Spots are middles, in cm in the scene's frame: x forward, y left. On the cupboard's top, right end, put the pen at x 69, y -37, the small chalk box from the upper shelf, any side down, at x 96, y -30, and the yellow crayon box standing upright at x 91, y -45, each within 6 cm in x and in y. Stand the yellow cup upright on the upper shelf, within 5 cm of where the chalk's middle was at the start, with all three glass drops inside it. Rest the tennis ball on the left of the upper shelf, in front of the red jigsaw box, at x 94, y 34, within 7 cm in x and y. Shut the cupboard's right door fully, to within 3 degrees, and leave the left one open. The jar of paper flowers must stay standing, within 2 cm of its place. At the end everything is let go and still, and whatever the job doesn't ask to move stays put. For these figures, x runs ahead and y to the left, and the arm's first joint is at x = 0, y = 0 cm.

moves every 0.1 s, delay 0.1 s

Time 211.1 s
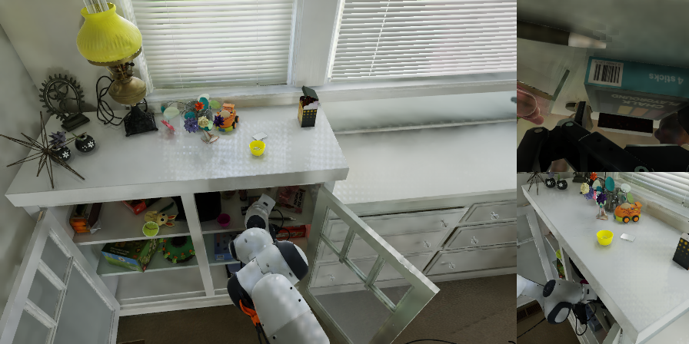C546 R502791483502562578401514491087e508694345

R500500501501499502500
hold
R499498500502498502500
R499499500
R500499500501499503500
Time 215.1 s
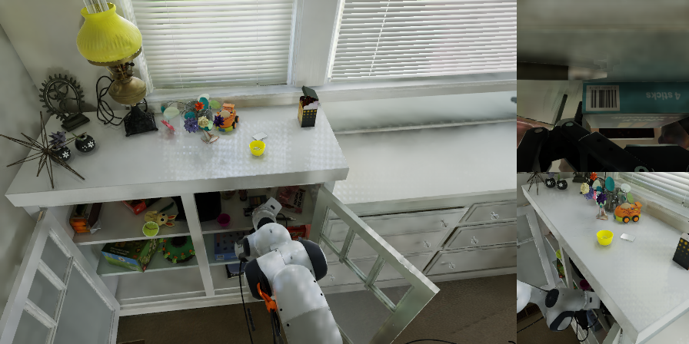C546 R503794482492562578400500490087e519694349

R500499503
hold
hold
hold
hold
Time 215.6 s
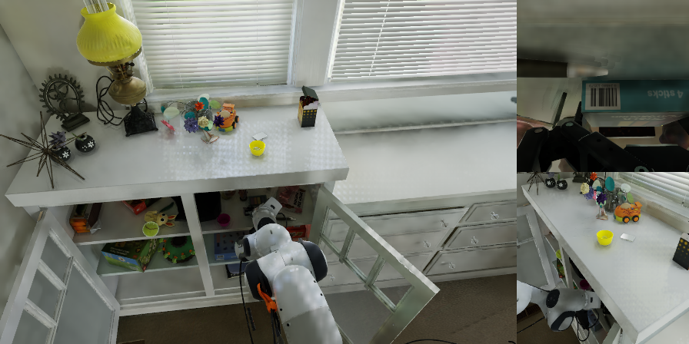C546 R503794483492562578400500490087e520695349

hold
R500500499500500500460
R500500499500500500460
R500500499500500500460
R500501499499500500460
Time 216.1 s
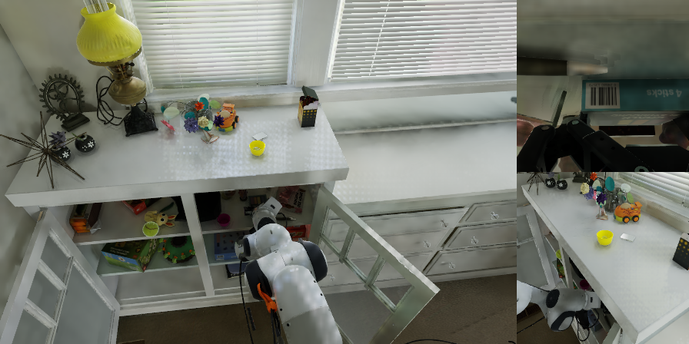C546 R503794483492561579400500490080e520695349

R500501499499500500460
R500501499499500500460
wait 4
R501498494
R501495488
R502485485
R502476482
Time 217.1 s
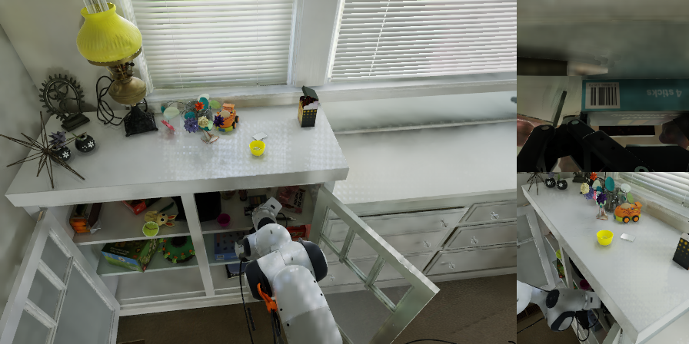C546 R503794483492561579400500490080e520694349

R502471483
R501469485
R501475488
R500482489
R500488490
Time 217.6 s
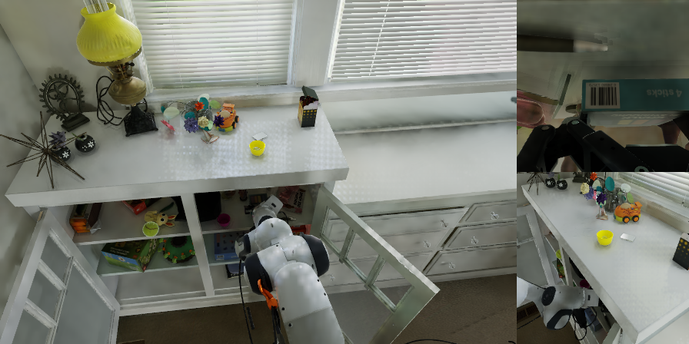C546 R503788480492562578400499490080e519687349

R500491492
R500492493
R500491495
R499491496
R499493497
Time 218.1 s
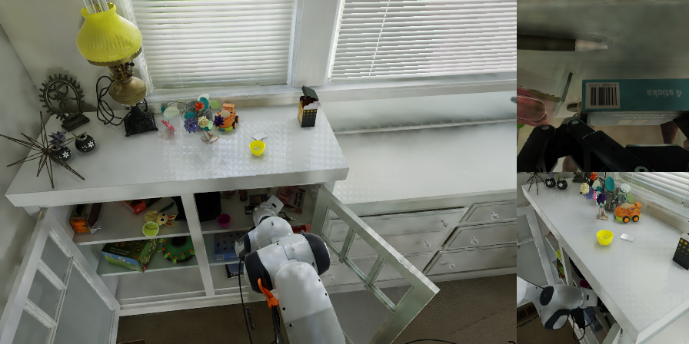C546 R503787479492562578400499491080e519684348

R499496498
R499499499
R500501499
hold
hold
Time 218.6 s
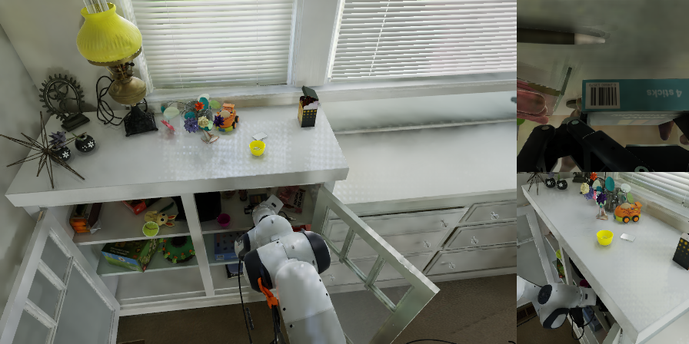C546 R503785478492562578400500490080e519682348

R501500502
R500500502
R500500502
R500500502
R500500502
R500500502
R501498496499501500490
R502495489498500499490
R504491476494500499490
R506487464491500498490
R507482453489499498490
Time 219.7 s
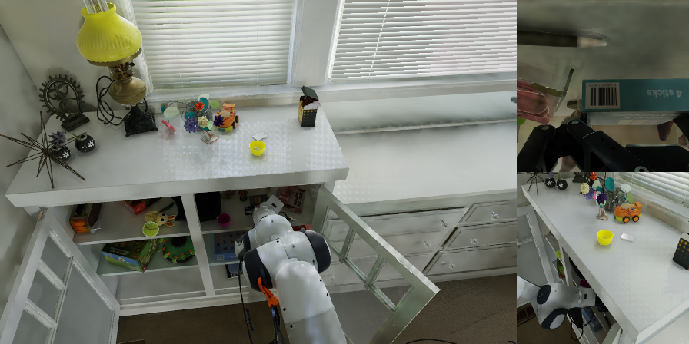C546 R504785476492563577401500490080e519679347

R507480446487499497490
R505484452488499498490
R506480447486498498490
R507476442485498498490
R510467435483498498490
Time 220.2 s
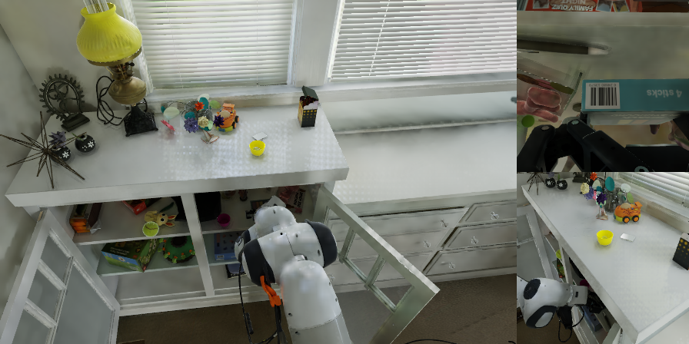C546 R506778463493570571401502489080e520662343

R512459430483498498490
R513450429483497499490
R513444430484497499490
R514438434486497500490
R516435437487497500490
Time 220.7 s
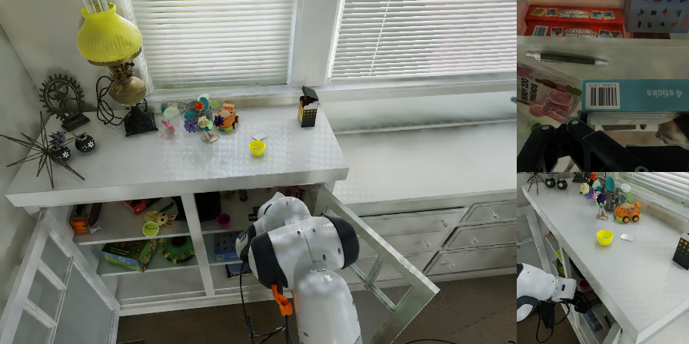C546 R509763445493580559401501487080e525640330

R517431443489498501490
R518429448490498501490
R518427453491498501490
R518426457492498501490
R519425463494499501490
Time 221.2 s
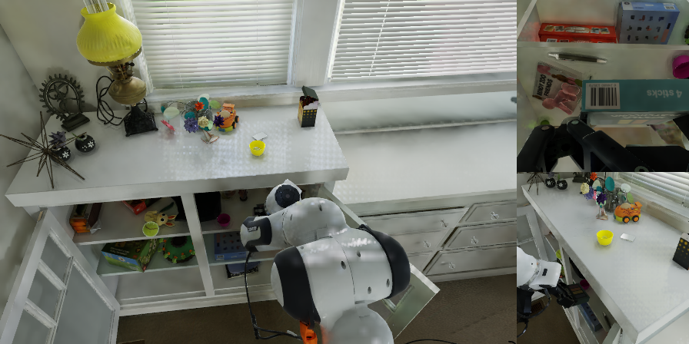C546 R513738430491586550401498485080e534620307

R519424468495500501490
R519425475496501501490
R519425480497501501490
R519426491499502500490
R519425502500502500490
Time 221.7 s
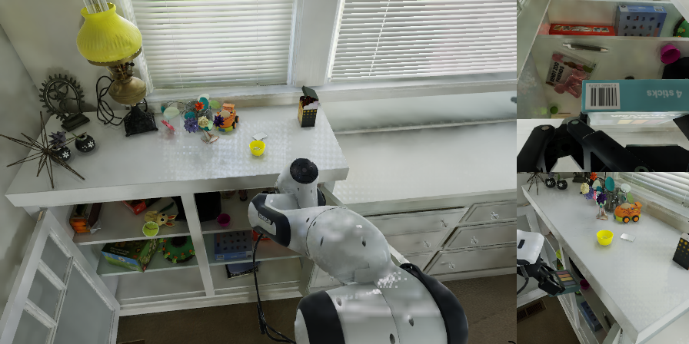C546 R519709422489587547401496485080e541612285

R518430520503502499490
R517436536504502498490
R514455546505502498490
R510471551504501498490
R507484555504501498490
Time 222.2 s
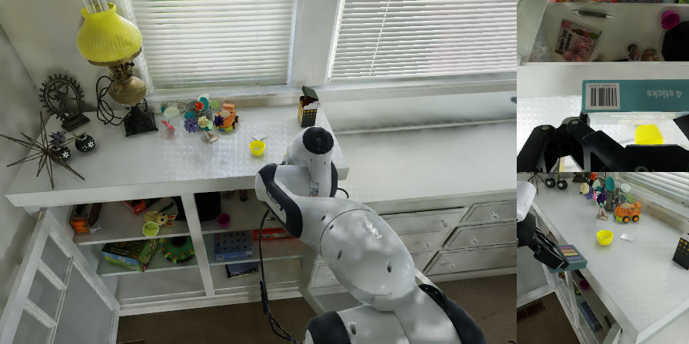C546 R524684429489583554401496486080e542611279

R506493546
R504497549503500499490
R503498553505500499490
R502498559506500500490
R501499550505500500490
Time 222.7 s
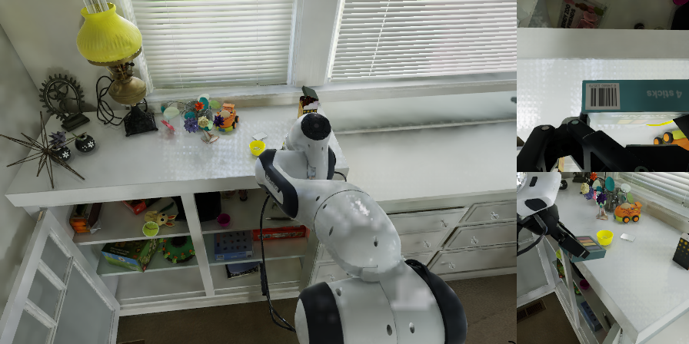C546 R524681443490581558401498485080e541613289

R500501552505500501490
R499501554506500501490
R498501559507499502490
R498501550505499502490
R497503552505499502490
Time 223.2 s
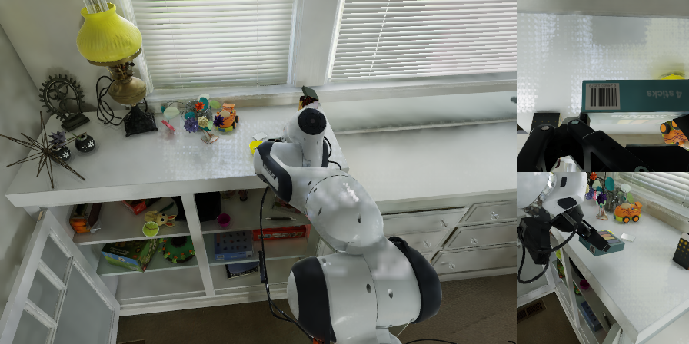C546 R523681458489576564401500484080e539617301

R497504554506499502490
R496505559507499502490
R497505548505500502490
R497506550505500502490
R497506553506499502490
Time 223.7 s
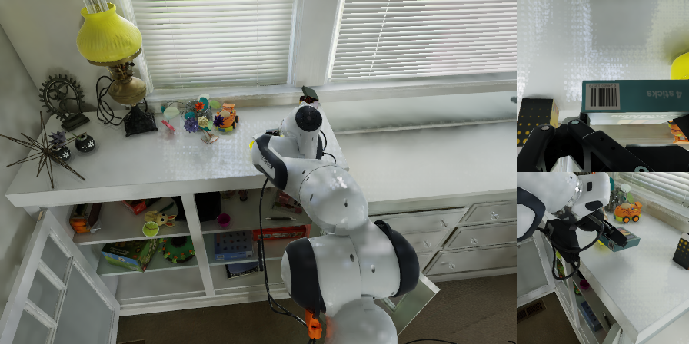C546 R522683472488572568402500483080e538623314

R497504553506499502490
R497507557506499502490
R496508560506499502490
R497507551506499503490
R497508552506499503490
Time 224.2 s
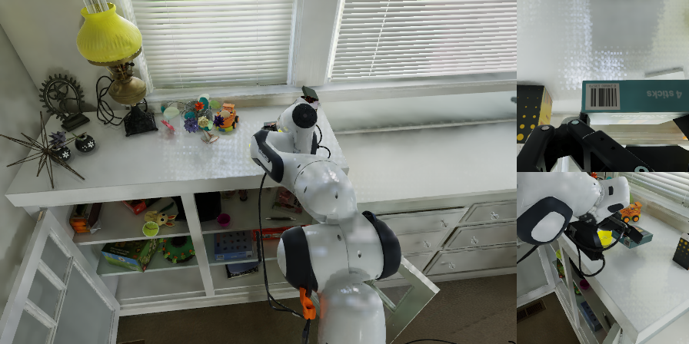C546 R520685486487568572402501481080e537632325

R498508553506499503490e496548542
R498509554506500502490e495553542
R497510553505500502490
R496513549504500501490
R495513544503499501490
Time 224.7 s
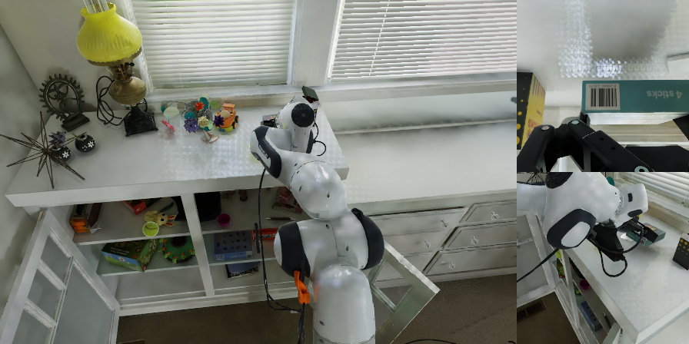C546 R519689501485564576402500480080e537644336

R496510534
R497509528
R498509523
R498508520
R499509517
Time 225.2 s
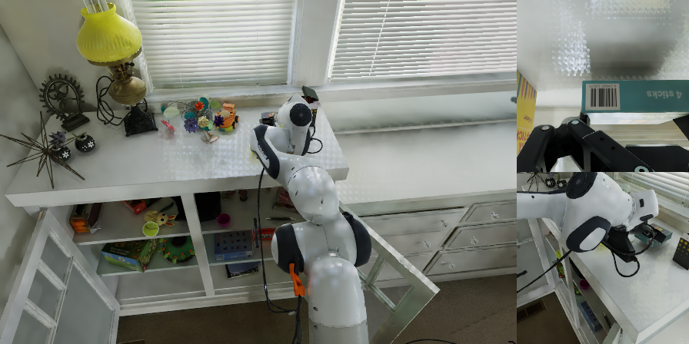C546 R518692510484562577402500479080e536657344

R499510515
R500510512
R500511510
R500512508
R501512506
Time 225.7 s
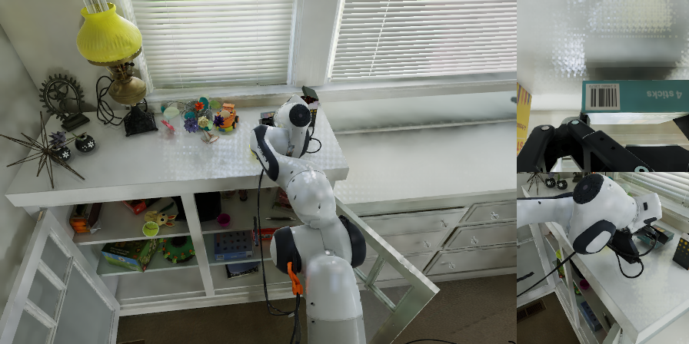C546 R517695513483561577402500479080e536664347

R501509505
R501506504
R501504504500501500514
R501504503500501500507
R502504503500501500507
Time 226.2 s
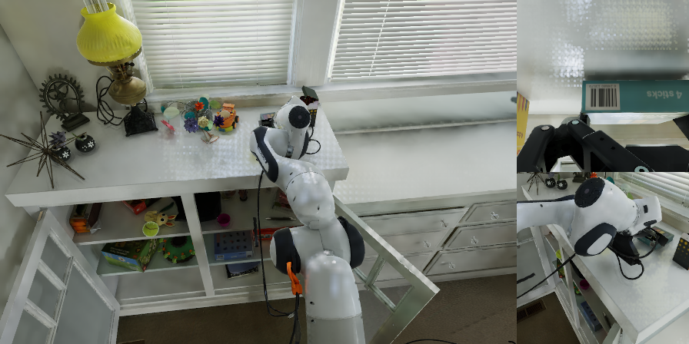C546 R517696513483561577402500479083e536666348

R502504503
R502504503
R501504503
R501504502
R501503501
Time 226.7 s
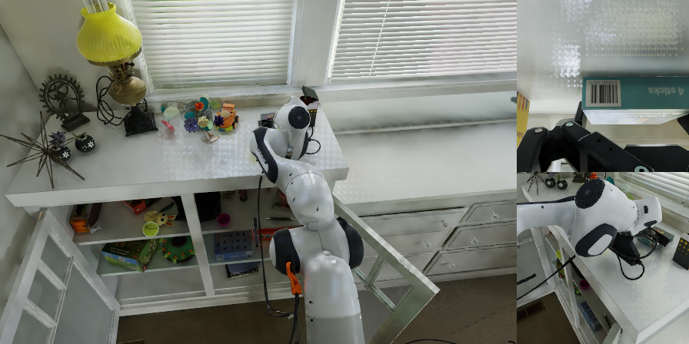C546 R517697514484561578402501479087e535668348

R501501500
hold
hold
hold
hold
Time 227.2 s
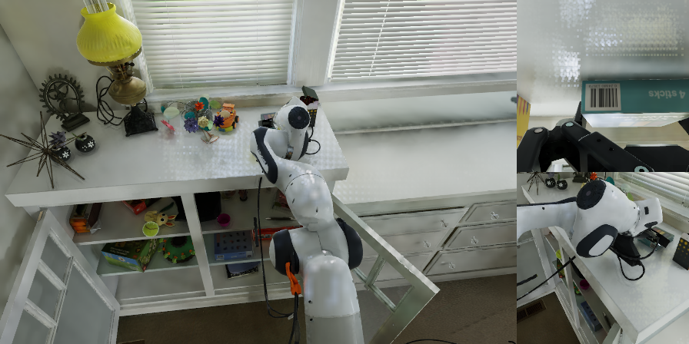C546 R518697515484561577402500480087e535669348

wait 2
R500494496
R501488493
R502481489
R503477484
R504477477
R506478471
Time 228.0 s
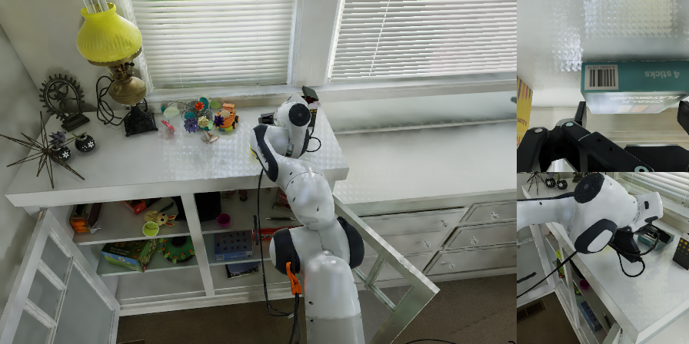C546 R518692514484560578402500480087e536665347

R503481463498500499500
R500484457497499498500
R492490449496499498500
R485493443495499498500
R479497439495499498500
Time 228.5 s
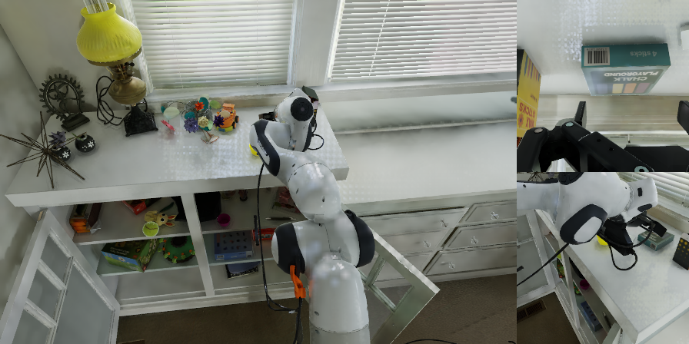C546 R518685506484562577402499480087e536650340

R478498436496500498500
R485500446497500499500
R487503445497500498500
R488504443
R490505450
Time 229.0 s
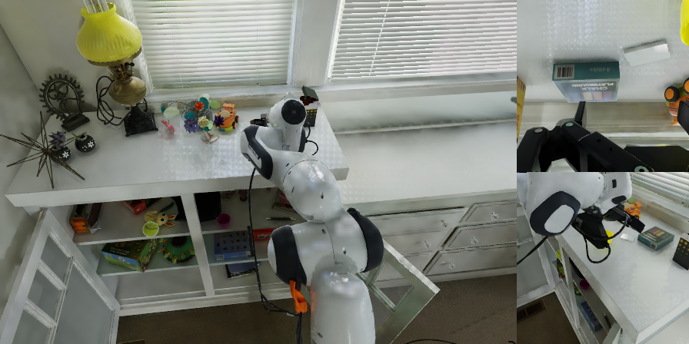C546 R510683491484565574402498480087e533636329

R488505448
R488505449
R488505450499499497500
R491504460
R493503463
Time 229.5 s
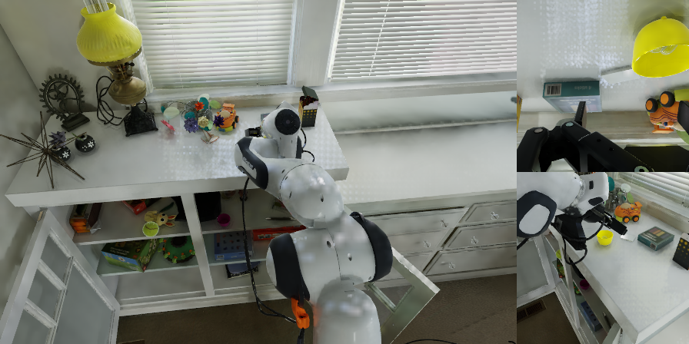C546 R506684479484567573402498481087e532628320

R494503467
R494504469
R493504471
R493503473
R493502475
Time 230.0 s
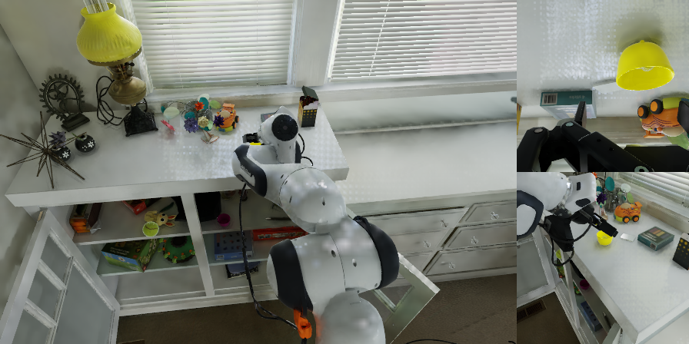C546 R504685473485568572402498481087e532624315

R493501476502498498500
R493501476502498498500
R493501477502498498500
R495501480501498498500
R495501483501498498500
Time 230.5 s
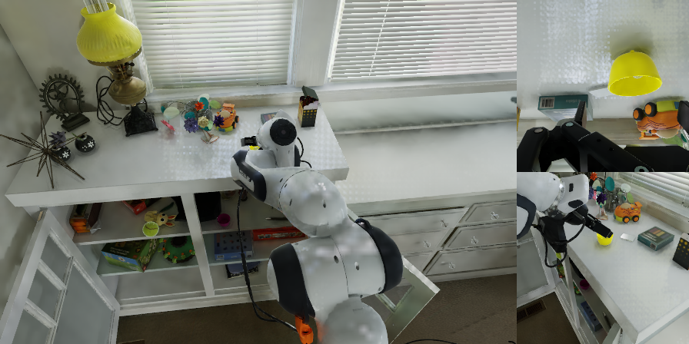C546 R503685469485568572402498481087e532623312

R496500485502498498500
R496500486502498498500
R496500486502498498500
R496502487
R497503490
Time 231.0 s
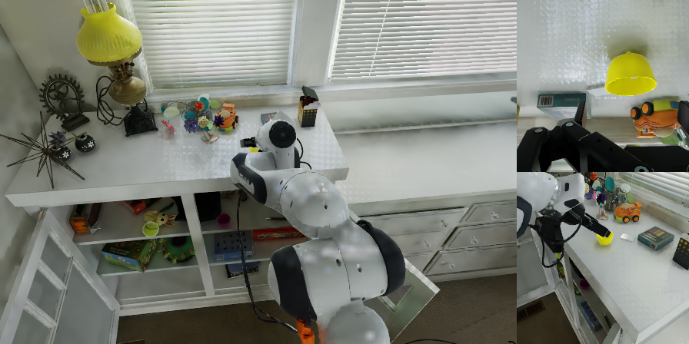C546 R502685467485567573402499480087e532622310

R499503493
R500503497
hold
R500501502
R499500503
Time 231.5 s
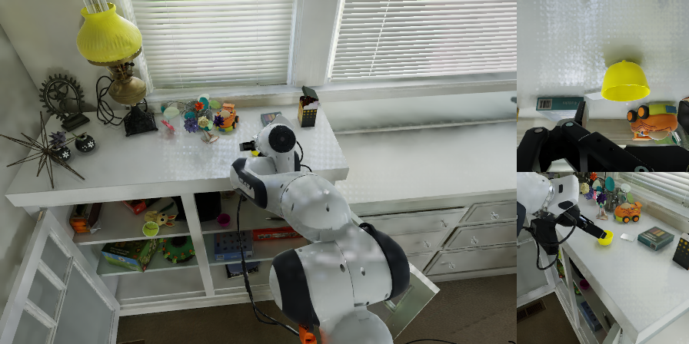C546 R502685464485567573402500479087e533621309

R499499503
R499499503
R500499503
R500499503
R500499503
R500499503
R498508511
R496517519
R495526526
R494531532
R494527531
R495521528
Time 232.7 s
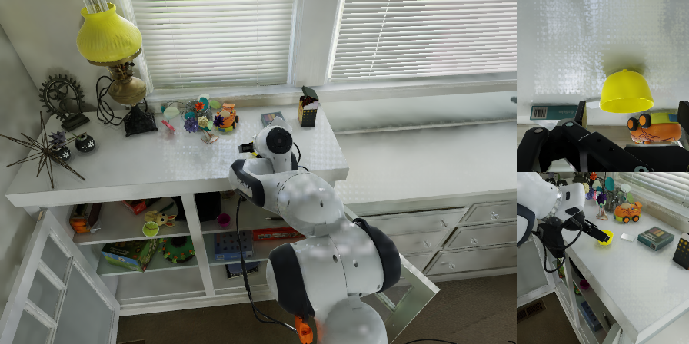C546 R501692469485567572402500479087e531623313

R496512521
R497505514
R498501510500500501460
R498500507500500501460
R499501505500500501460
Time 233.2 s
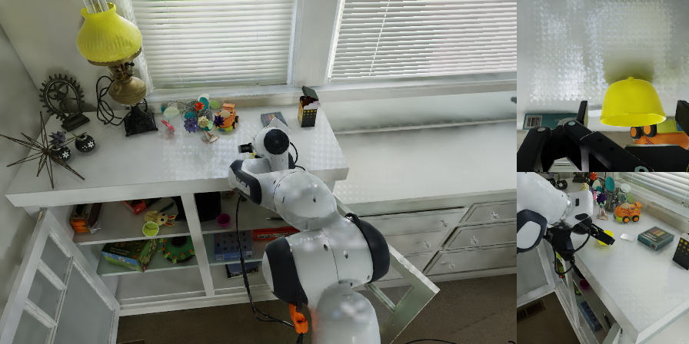C546 R500695473485567573402501479079e530627318

R499503504500500501460
R499504504499500501460
R499504503499500500460
R499504502499500500460
R500504500499500499460
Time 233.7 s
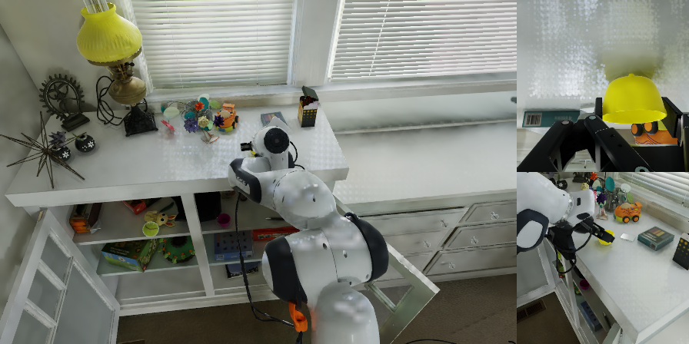C546 R500695475485566573402500480058e530628319

R500504499
R500504498
R500504498
R500504498
R500496498
R500488498
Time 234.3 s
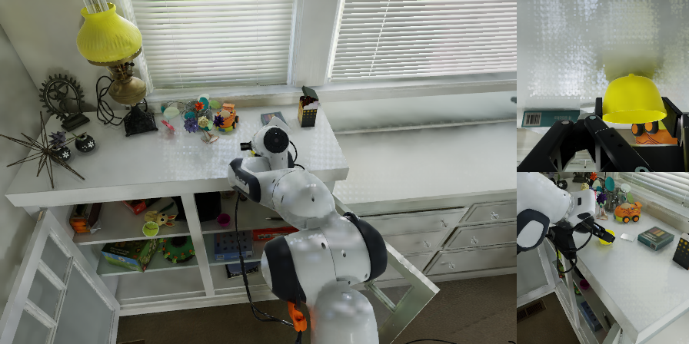C546 R500695475485566573402500480057e530628320

R500480498
R500472498
R501468498
R501468497
R502473496
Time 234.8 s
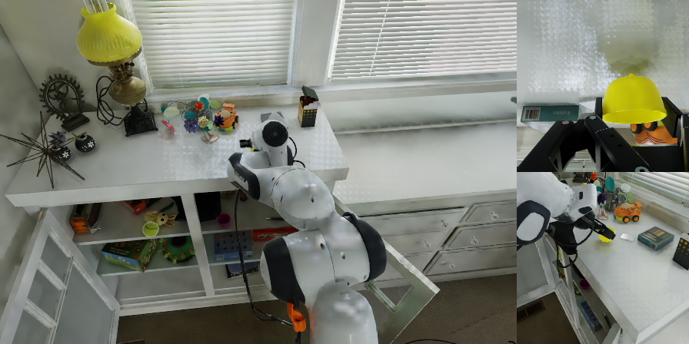C546 R499692476485568572402500480057e529628319

R502479496
R502483496
R502484496
R502484496
R502484496
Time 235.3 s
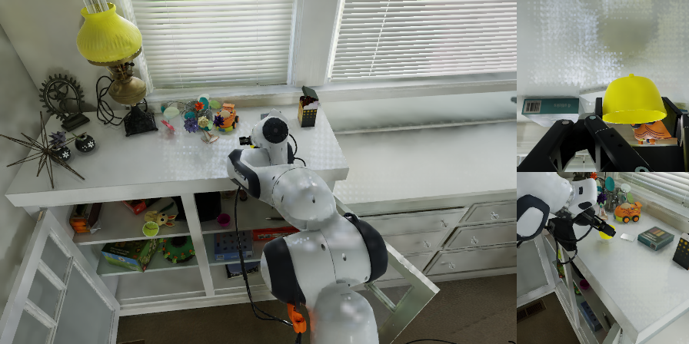C546 R499689476485568572402500479057e530627319

R502486496
R502491496
R501497496
R501501497
R501504497
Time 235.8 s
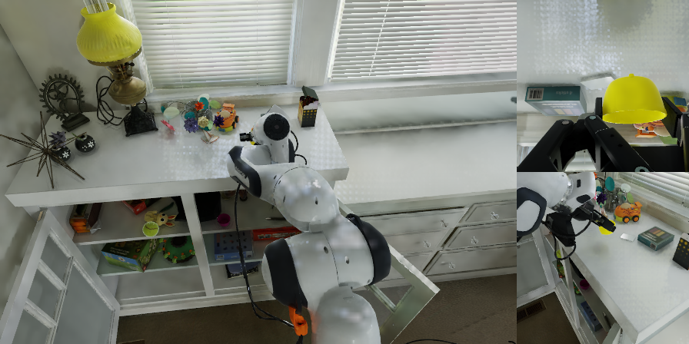C546 R499685475485567573402500479057e530626317

R501504497
R501502498
hold
hold
hold
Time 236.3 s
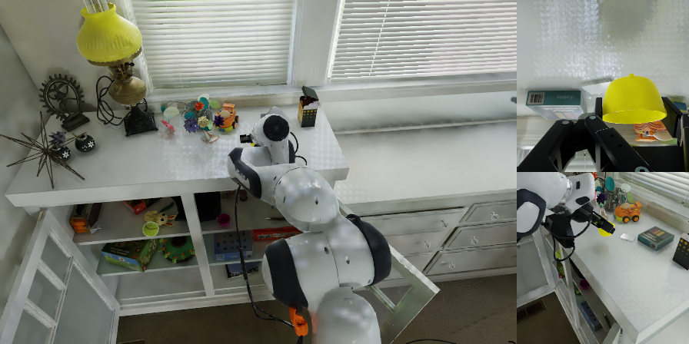C546 R500686475485568572402501480057e530626317

hold
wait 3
R499499491
R499499481500499501490
R499498466499499501490
R500496455498498501490
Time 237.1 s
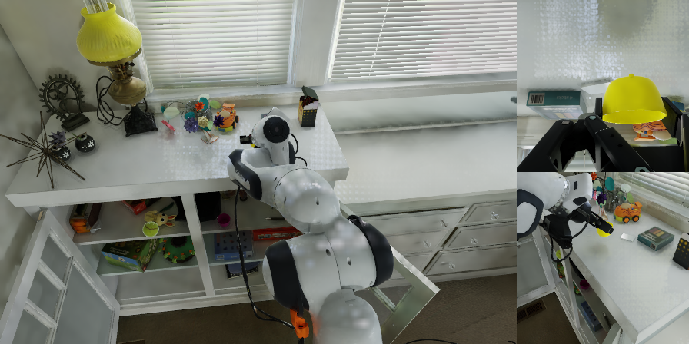C546 R500686472485567572402500480057e531625315

R500495453498498501490
R500496449497498501490
R499498447497498501490
R499500447497498500490
R497503446497497500490
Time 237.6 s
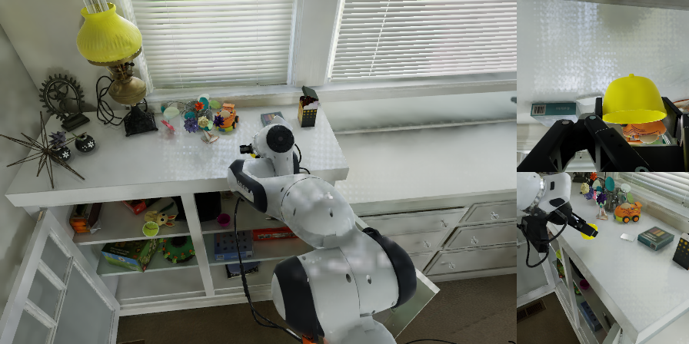C546 R500685457483570570402499478057e534618303

R497506446497497500490
R496508445497497500490
R497505459499497500490
R495511463499497499490
R493517465498496498490
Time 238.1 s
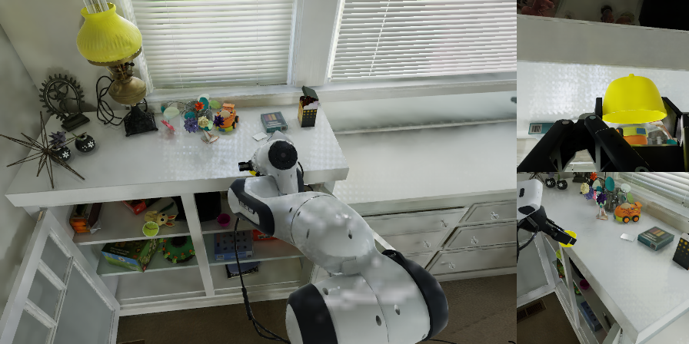C546 R499688439481573566403498475057e538613290

R491524463498495497490
R492518472499496498490
R492523479499496498490
R492528485499496498490
R490536488499496498490
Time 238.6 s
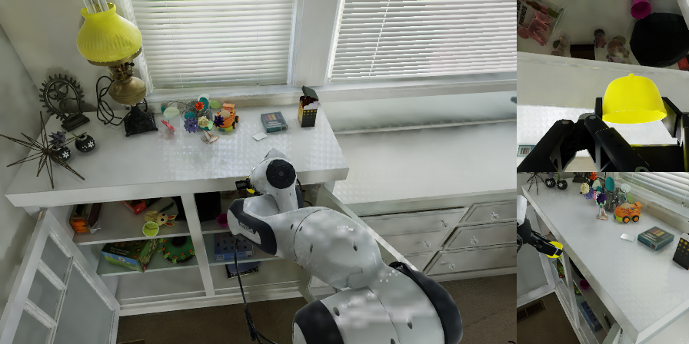C546 R497697428481576562404500471057e539612285

R491528493500496498490
R491532501500497498490
R491536508
R491543513
R492535513
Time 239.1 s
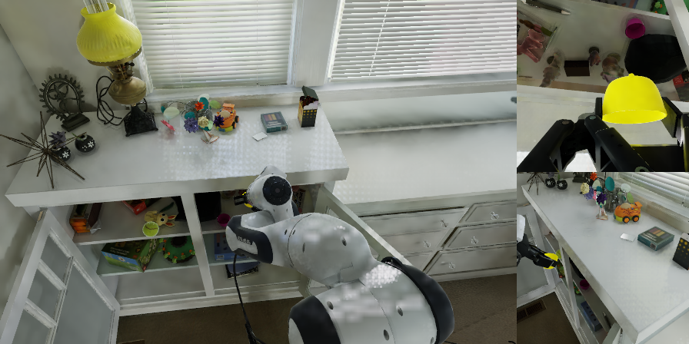C546 R494710423480577560405500469057e537613288

R492537517501500500490
R492538520501501501490
R492542522501502502490
R492534522501503502490
R494536526501504503490
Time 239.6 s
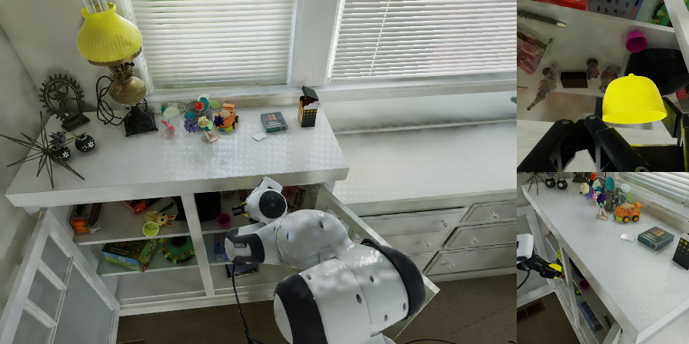C546 R493725425481578560405501469057e533616298

R494537531502505503490
R494541534502506504490
R494534531502506504490
R494536533502506504490
R494538535502506504490
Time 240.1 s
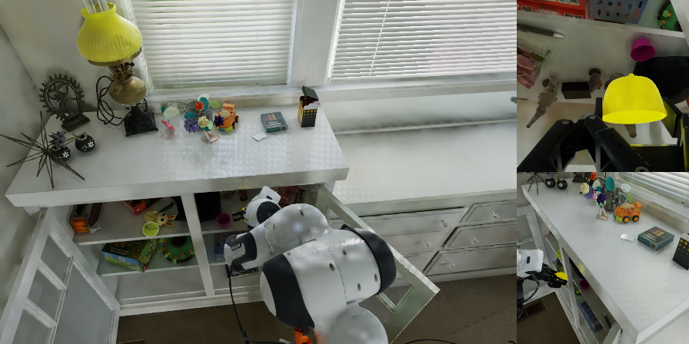C546 R492738429482577562404498473057e528622310

R494542537502507505490
R495535533502506504490
R496537535502506504490
R498538537503507504490
R498542540503508505490
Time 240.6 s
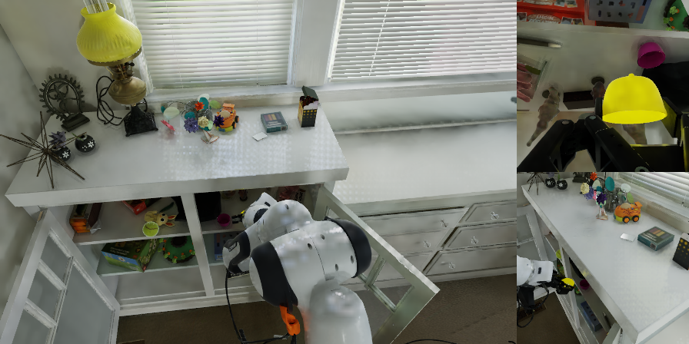C546 R491750435483576563402496478057e524631321

R498535535503506504490
R499538537503506504490
R500539539503506504490
R502542543503507505490
R502534537503506504490
